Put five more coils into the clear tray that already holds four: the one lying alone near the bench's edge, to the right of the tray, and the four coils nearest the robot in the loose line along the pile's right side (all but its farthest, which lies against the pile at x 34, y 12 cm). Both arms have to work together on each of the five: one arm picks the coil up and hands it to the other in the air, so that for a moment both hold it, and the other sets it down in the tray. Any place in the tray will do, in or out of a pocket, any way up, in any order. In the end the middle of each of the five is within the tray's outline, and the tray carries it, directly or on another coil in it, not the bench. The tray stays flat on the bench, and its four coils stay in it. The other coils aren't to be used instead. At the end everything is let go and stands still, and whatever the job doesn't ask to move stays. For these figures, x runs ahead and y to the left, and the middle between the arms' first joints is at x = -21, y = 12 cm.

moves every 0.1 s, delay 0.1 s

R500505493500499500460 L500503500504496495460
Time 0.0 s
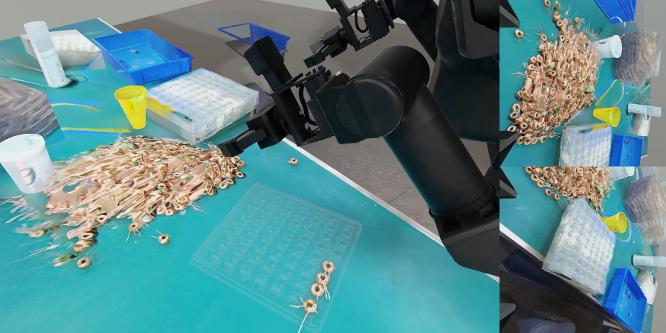C539 R535593486423559522527499596106e647584452 L490592381431559542553501585107e588586320

R501509486500498499460 L501505501507493490460
R502519473499495497460 L499507502514485482460
R502525465499494497465e524487508 L498510502520479475462
R503533457499492496478e526485512 L499518497527470463476e479506514
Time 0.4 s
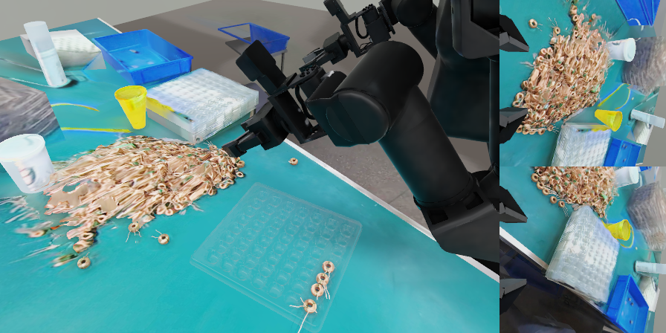C539 R535597479422560519523499597061e651582452 L491595383436564542543485589061e587589332

R504537454499491495489 L501521496536462452487e488503505
R503538451499490496500 L506527494544455440500e499500500
R502538451499490496500 L511536491549451430500
R503541453499491495500 L518546491551450423500
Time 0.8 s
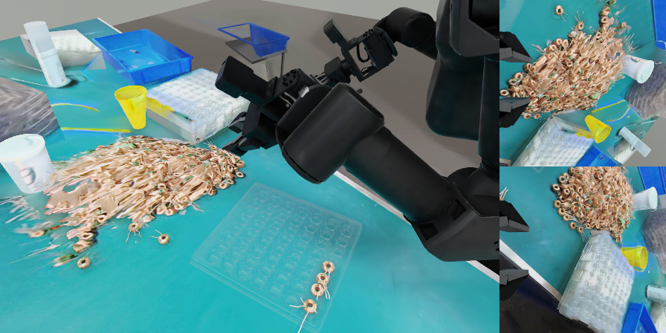C539 R536611461424564509510498599045e658578456 L489596385441567545510451586043e585589334

R501541454498491496500 L524552494549454423500e521494490
R498543458499491496500 L527551501546459429500e523493488
R497544461499491496500 L526546505541462436500e522493489
R496539470499492497500 L523537506533468449500e518494492
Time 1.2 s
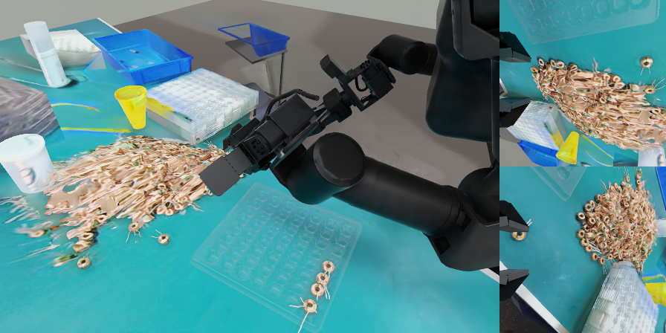C539 R536628443427568499498499600045e657578458 L493608384468570564429438533043e590588332

R495535480500493497500 L518528507526475461500
R495524490500496498500 L511516505514487479500
R496514496500498499500 L505506503507493490500e502497491
R497506499 L503503501503497495500e500498489
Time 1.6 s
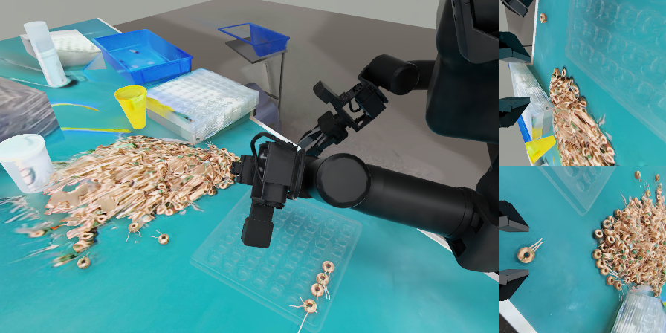C539 R534640436430571493490500599045e652581459 L498617386477559577404475491043e595587332

R499502500 L502502500
hold
hold
hold
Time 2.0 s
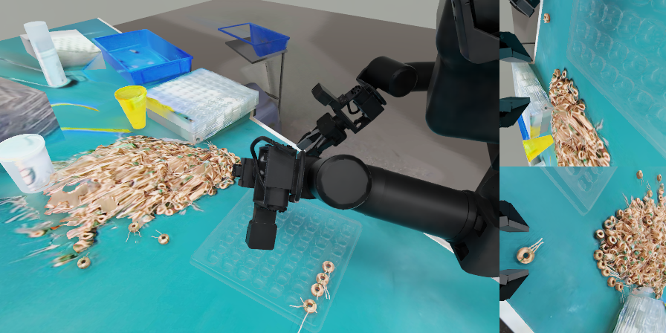C539 R534641436430571493489500599045e651581459 L498617386478559578403477489043e595586329

R494505501500499501489
R489511503500499501489
R486513504500500500493
R485513502
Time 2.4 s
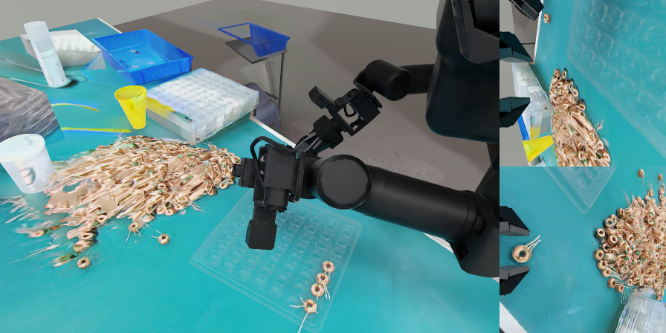C539 R531645436430571492489500599035e649582459 L498618386478559578403477489043e595586329

R488510501
R491507501
R495503500
R498500500
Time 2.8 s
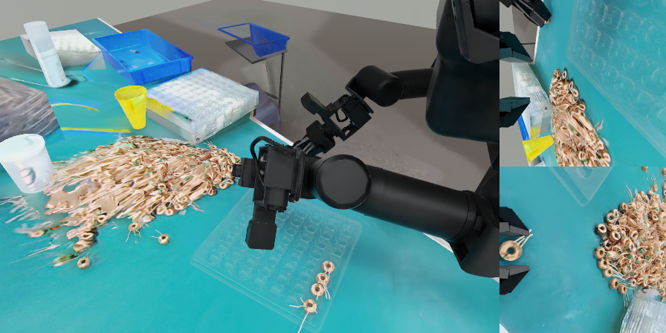C539 R527648437430571492489500599035e645584459 L498618386478558578403477489043e595586329

hold
hold
R499499499500500500474
R499499499500500500474
